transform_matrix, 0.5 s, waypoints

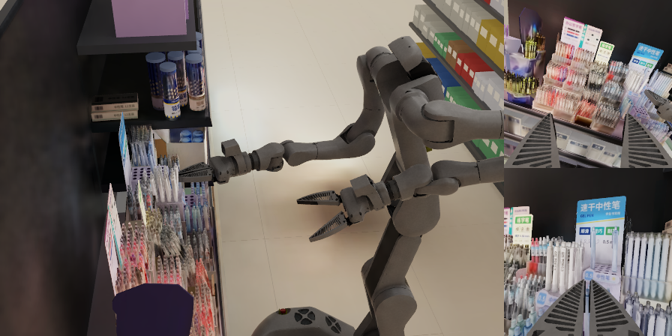R 670 -35 270, 96 29 3, 29 -96 4, 7. L 316 263 302, 95 1 -32, 11 -95 28, 119. Camera 621 1561 1385, -10 -82 -56, -99 12 0
right matrix: -0.039 0.293 0.955 0.670 0.033 -0.955 0.295 -0.035 0.999 0.043 0.027 0.270; gripper: 0.007
left matrix: 0.303 0.105 0.947 0.316 0.301 -0.954 0.010 0.263 0.904 0.282 -0.320 0.302; gripper: 0.119

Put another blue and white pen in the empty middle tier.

right matrix: -0.039 0.293 0.955 0.667 0.033 -0.955 0.295 -0.035 0.999 0.043 0.027 0.281; gripper: 0.014
